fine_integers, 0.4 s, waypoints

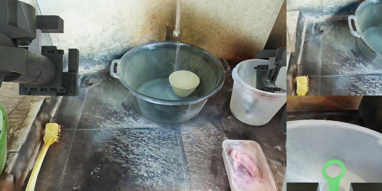R 603 -424 86, 77 -13 -62, -10 -99 10, 7. L 334 220 303, 74 3 -67, 2 -100 -2, 74. Camera -24 -3 629, 73 5 -68, 4 -100 -2
60333,-42370,8568,27152,-685,13054,740,33361,22017,30343,-28472,-100,-12681,7400

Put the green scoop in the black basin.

60880,-38607,24115,25910,2952,13763,203,33354,22013,30321,-28478,-100,-12671,7400
